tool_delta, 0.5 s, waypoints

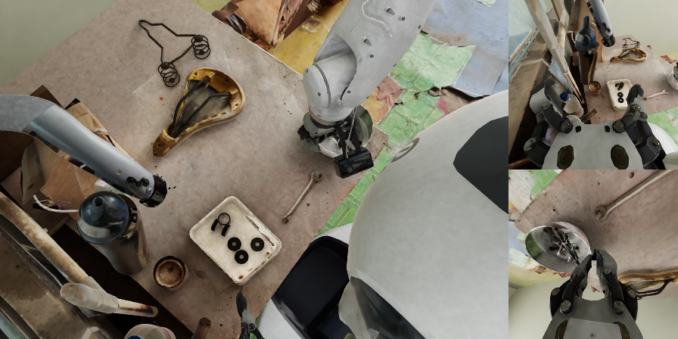R 132 850 379, -1 100 0, -92 -1 -40, 8. L -80 671 10, -61 20 77, 79 5 61, 120. Camera 929, 0 94 34, 100 0 0

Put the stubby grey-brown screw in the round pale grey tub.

R502424505500500477492 L500500500500500500500
